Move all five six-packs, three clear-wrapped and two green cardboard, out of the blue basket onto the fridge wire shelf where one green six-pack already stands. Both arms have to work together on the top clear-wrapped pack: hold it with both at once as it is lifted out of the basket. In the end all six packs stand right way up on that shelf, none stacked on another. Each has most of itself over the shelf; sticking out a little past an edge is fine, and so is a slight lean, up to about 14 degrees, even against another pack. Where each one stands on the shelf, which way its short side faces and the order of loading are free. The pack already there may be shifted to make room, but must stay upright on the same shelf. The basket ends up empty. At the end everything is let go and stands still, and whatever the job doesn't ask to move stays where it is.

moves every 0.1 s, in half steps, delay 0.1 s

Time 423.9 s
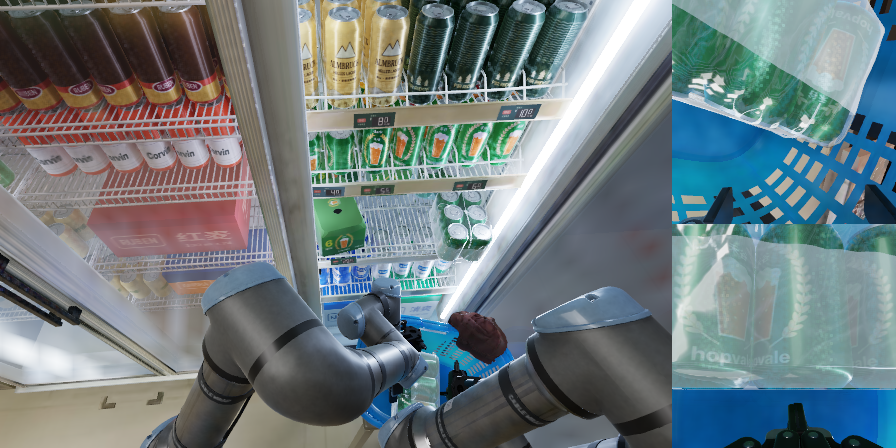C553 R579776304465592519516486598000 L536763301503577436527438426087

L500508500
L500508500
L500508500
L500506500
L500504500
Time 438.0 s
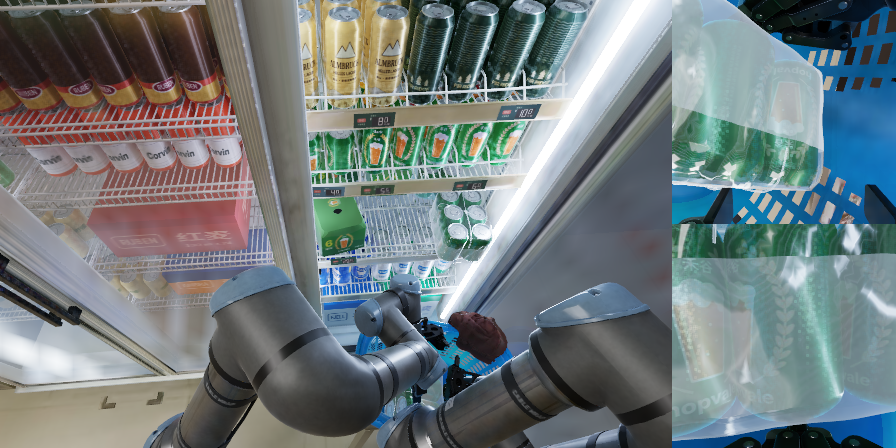C553 R577779307462590520526490596000 L551755299508575435525435428087

R504502499
hold
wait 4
R504498500
R508498499
R513488495503496497500 L502500499499498498500
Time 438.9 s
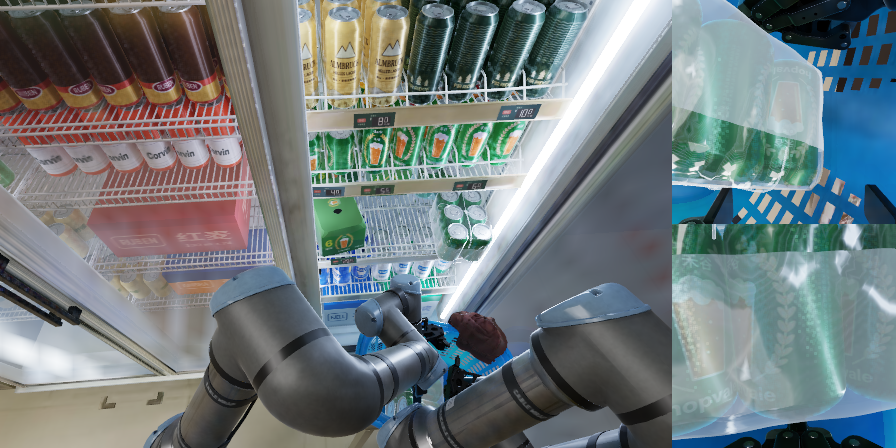C553 R578779307462590520526490596000 L551755299508575435525435428087

R517478489504494494500 L502498499499496496500
R515478490504494494500 L502500499499496496500
R515474488504494492500 L500498500496496495500
R517470487503494490500 L500498500496496495500
R517472487503494490500 L500496500496496495500
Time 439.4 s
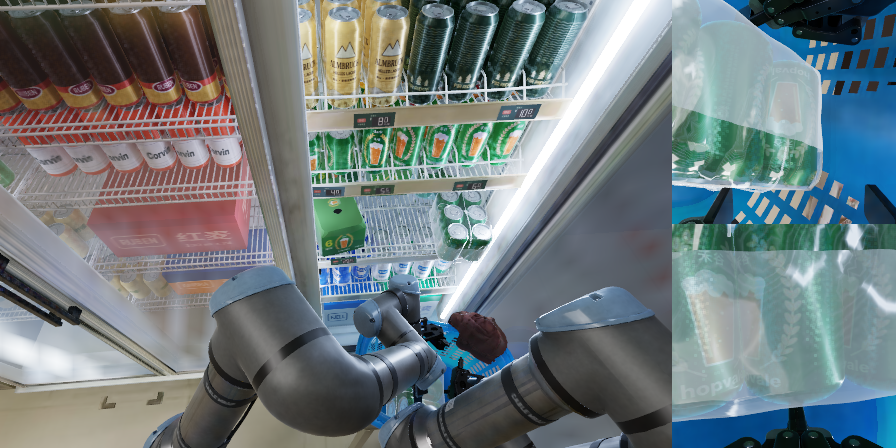C553 R580777305464591520524488596000 L551755299510575434525434429087

R519468487503492490500 L502496499496496495500
R520466486503492490500 L504496499495496493500
R517468487501492491500 L504496499496496495500
R517466487503492490500 L504496499498496494500
R515468488503492490500 L504496499498496494500
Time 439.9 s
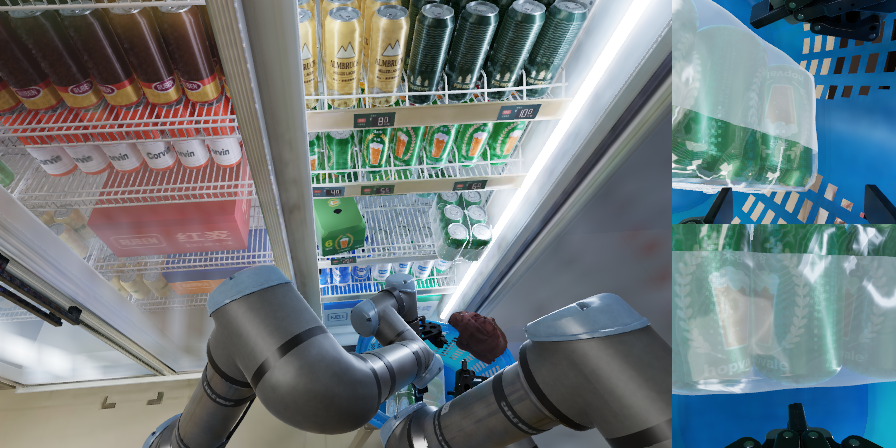C553 R583772304468592520520486597000 L552754299513573433524432431087

R515468488503492490500 L506496498496496495500
R512474491502494493500 L504496499497496497500
R510476492502496493500 L504496499497496497500
R508476493500496496500 L504496499
R508476493500496496500 L504496499499498496500
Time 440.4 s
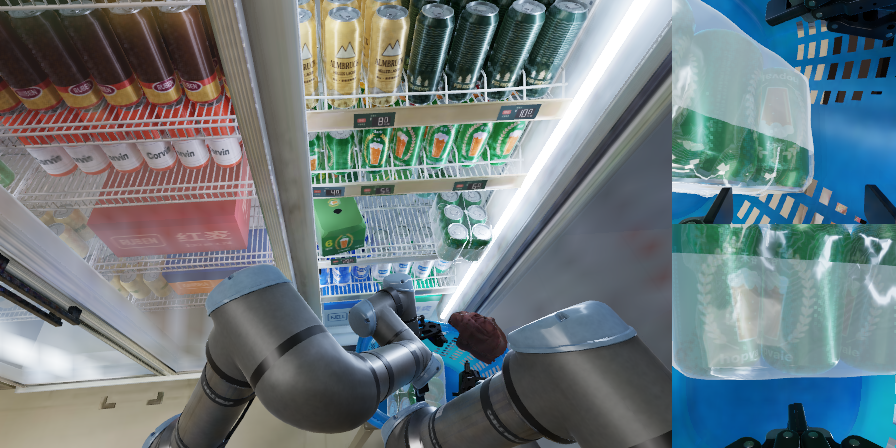C553 R586768302471594520516484597000 L553754298516572432524431432087

R508476493500496496500 L506496498499498496500
R506480493500496496500 L504498499
R505482496500496496500 L504496499497498497500
R502484495500496496500 L504496499
R503484497 L504496499497498497500
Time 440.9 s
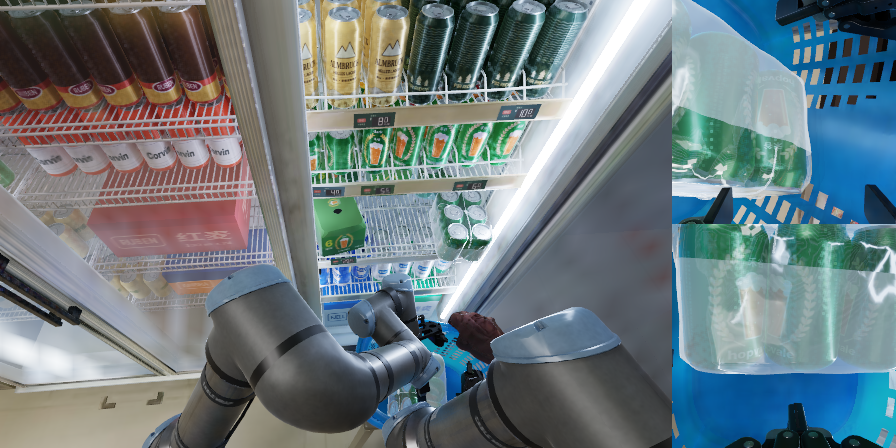C553 R587765301473594520513483598000 L554753298518571432523430433087

R503484497500496496500 L504498499
R503484497 L506498498
R503486497 L504498499499498498500
R503488497501498497500 L504498499
R501490497
